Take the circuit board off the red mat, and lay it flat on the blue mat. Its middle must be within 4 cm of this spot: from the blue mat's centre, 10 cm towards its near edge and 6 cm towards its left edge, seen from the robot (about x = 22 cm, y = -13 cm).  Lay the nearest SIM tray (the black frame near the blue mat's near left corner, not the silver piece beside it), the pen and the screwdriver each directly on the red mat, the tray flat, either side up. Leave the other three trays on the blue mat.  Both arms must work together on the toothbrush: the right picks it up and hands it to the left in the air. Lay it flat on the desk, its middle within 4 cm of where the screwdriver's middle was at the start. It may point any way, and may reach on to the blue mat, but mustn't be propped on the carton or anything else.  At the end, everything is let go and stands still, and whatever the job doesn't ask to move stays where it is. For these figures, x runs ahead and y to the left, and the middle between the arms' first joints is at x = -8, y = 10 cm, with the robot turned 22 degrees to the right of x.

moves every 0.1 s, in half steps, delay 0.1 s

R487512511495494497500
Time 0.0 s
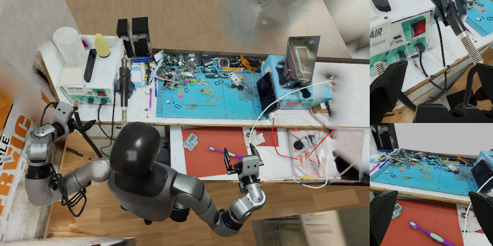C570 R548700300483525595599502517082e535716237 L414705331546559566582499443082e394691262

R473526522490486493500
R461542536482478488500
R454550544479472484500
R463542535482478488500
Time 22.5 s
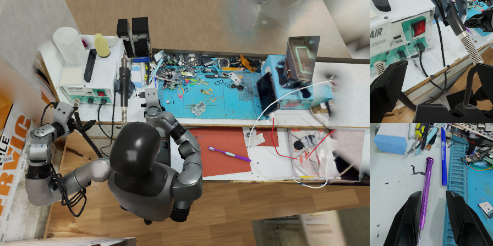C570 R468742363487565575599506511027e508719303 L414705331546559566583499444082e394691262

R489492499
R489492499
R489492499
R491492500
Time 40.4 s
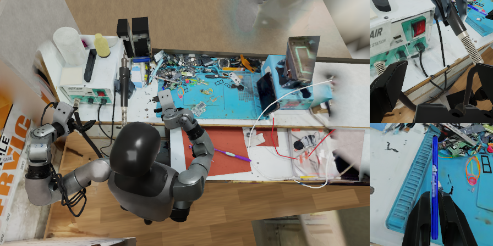C570 R485737355481570569595497530007e523717300 L414705331546559566583499444082e394691262

R551492455511456506500
R557492453507456504500
R559492450507456504500e591456419
R560490451506458506500e583446408
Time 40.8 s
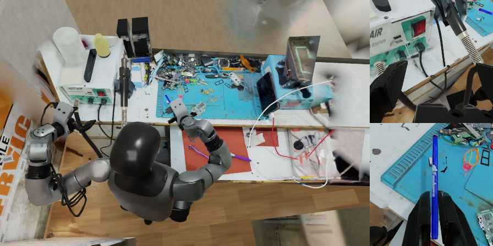C570 R494736346460567563584499554007e538715290 L414705331546559566583499444082e394691262

R537490470506472506500
R532490470504472505500
R544492464501470503500
R561496467501476498500
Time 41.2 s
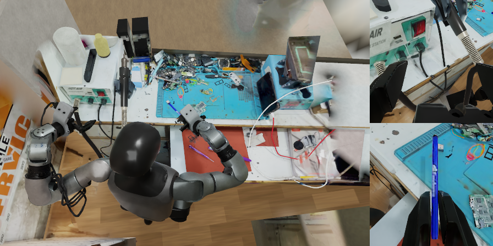C570 R502735338446565554571502570007e548707278 L414705331546559566583499444082e394691262

R557492469504474500500
R564494466504474500500
R573496464504476497500
R574496467504478497500
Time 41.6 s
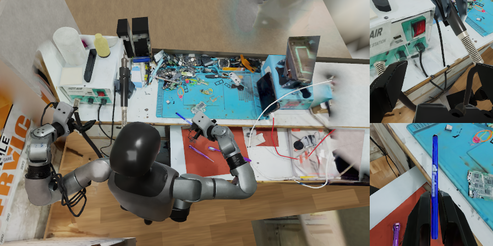C570 R511736330437565543559503581007e552701268 L414705331546559566583499444082e394691262

R578502469503478495500
R583508467503480495500
R584520470503482495500
R585534473501484494500
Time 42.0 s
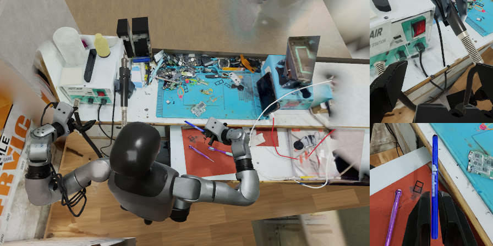C570 R523737324432565534546503589007e552699263 L414705331546559566583499444082e394691262

R581540475501486494500
R559534479498492492500
R542536484497496494500
R531538489498498495500
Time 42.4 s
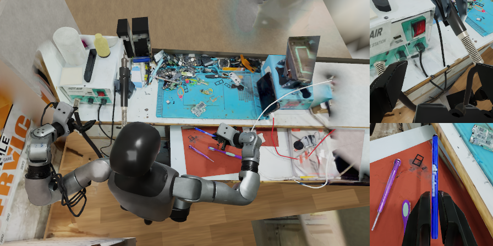C570 R532742321430565528538501592007e551703263 L414705331546559566583499444082e394691262

R530542491
R529538488498500495500
R525528491
R520524492e502496510
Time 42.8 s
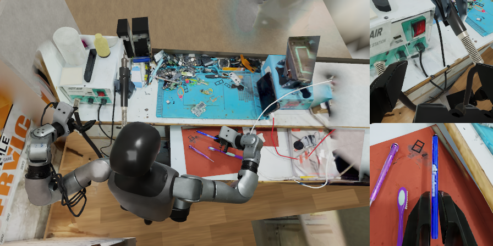C570 R535748320429565527536500593007e550706265 L414705331546559566583499444082e394691262

R517522493496500495500e502492510
R515520492
R513516493
R513514493
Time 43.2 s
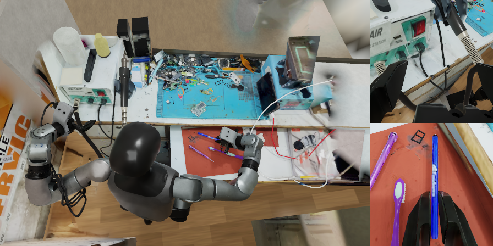C570 R536751320430567525534500594007e550707267 L414705331546559566583499444082e394691262

R512514495
R512516495
R513512493
R512508495498504499519
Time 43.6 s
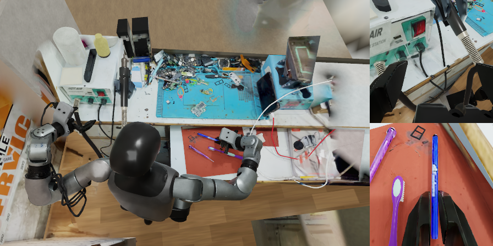C570 R536753319430566525534501594008e550708268 L414705331546559566583499444082e394691262

R512504495498504499519e505484503
R512504495498504499513e505484503
R512502495
R510504494
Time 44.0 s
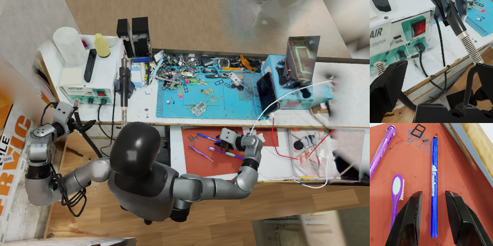C570 R537754319430566525534501594025e550706268 L414705331546559566583499444082e394691262

R509502496
R508500498
R505502498
hold
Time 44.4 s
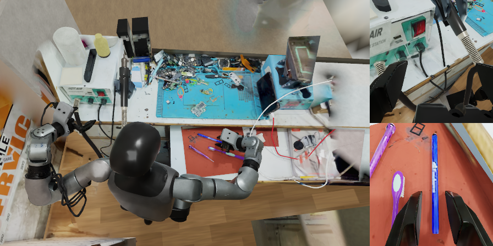C570 R537754319430566526535501594025e550706268 L414705331546559566583499444082e394691262

hold
hold
R506478494498500495507
R509454491498500492507
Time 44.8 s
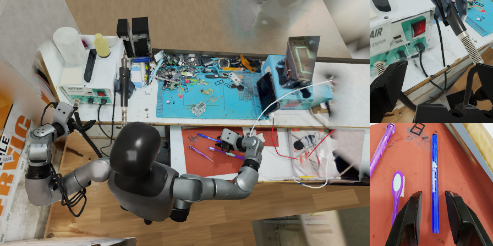C570 R538754319430567526536501593027e550705268 L414705331546559566583499444082e394691262

R525450475498498487500
R537460465501496485500
R548470457501496480500
R554478458502494479500
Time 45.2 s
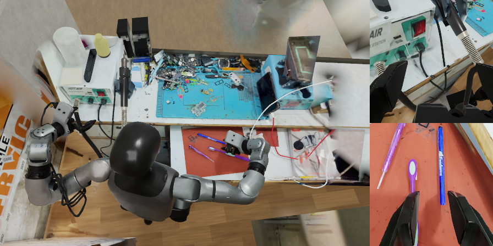C570 R544748313438575523536501593032e552698263 L414705331546559566583499444082e394691262

R559486461503494477500
R566494461503496477500
R546496473502498483500
R542498477501498485500
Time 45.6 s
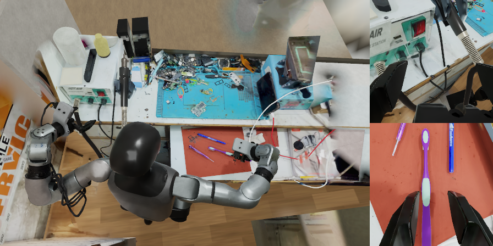C570 R554746305447582522534497594032e552694260 L414705331546559566583499444082e394691262

R540500476501496485500
R544502473500498484500
R537502477499498486500e501492503
R528502481499498488500
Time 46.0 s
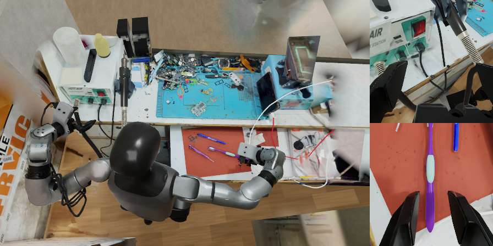C570 R561746301453586521532494595032e552693260 L414705331546559566583499444082e394691262

R516510486499500493500
R508516493
R504516497
R504516497
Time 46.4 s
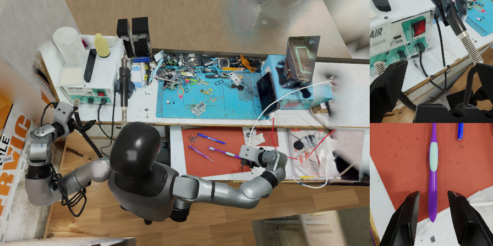C570 R563748300457588521531493595032e552693261 L414705331546559566583499444082e394691262

R503514499
R503514499
R503514499
R503510499
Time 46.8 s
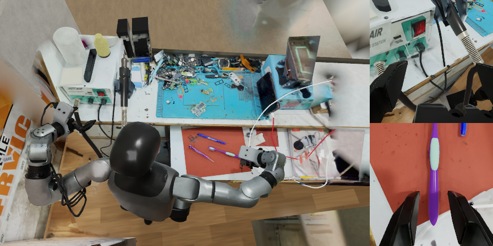C570 R563750300457588521531493595032e552695261 L414705331546559566583499444082e394691262

R503506499
hold
hold
hold
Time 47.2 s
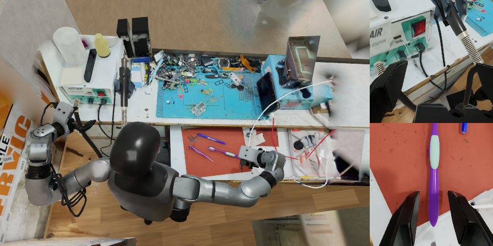C570 R563751300457588521532493595032e552696262 L414705331546559566583499444082e394691262

R501504498
R500510500500498500500
R500512500
R501514498
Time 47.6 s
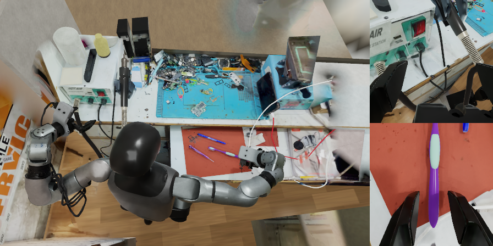C570 R563752300457588521531492595032e552697262 L414705331546559566583499444082e394691262

R502512496
R501508498
R501504498
hold
